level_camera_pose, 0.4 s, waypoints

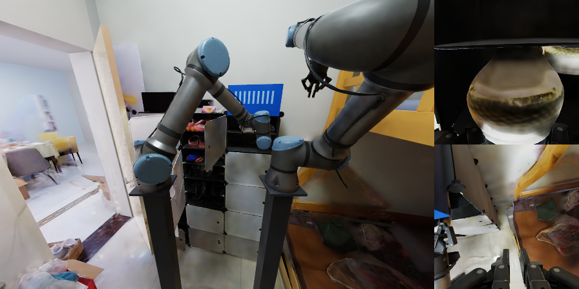R 523 -40 787, 13 94 31, 93 0 -37, 16. L 331 154 966, 26 -15 95, -96 0 26, 59. Camera 387, 0 30 95, 100 0 0
R631490447513594531593500463016 L583539492526485595404500526059

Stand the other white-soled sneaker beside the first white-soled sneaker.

R631490447513594531593500462016 L586540502519485597402500519021
